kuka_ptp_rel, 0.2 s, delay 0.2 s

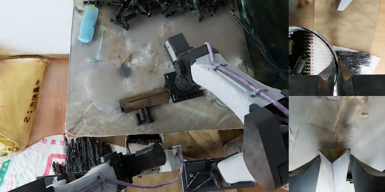R joints 18 100 60 -50 3 99, 272 -113 24, 0 -5 -100, -99 -16 1, 51. L joints -73 88 21 9 9 8, 51 -23 -40, -1 -54 -84, -99 -8 6, 5. Camera 102 -4 704, 24 -2 -97, -10 -100 0

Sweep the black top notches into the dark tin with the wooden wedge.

R: PTP_REL {A1 0.01, A2 0.04, A3 0.16, A4 -0.08, A5 -0.02, A6 0.01}
R: GRIP(9.7)
L: GRIP(0.0)
